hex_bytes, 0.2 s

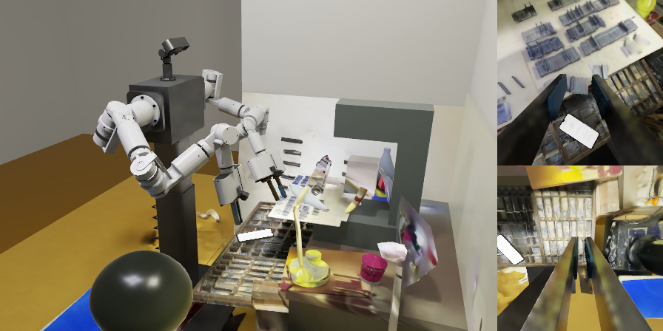R -35 700 1362, 19 98 -8, -35 0 -94, 8. L 129 727 1625, 40 81 -44, -74 0 -68, 33. Camera 742, 0 34 94, 100 0 0

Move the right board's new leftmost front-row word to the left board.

800800800800800800EF6800800800800800800FFF
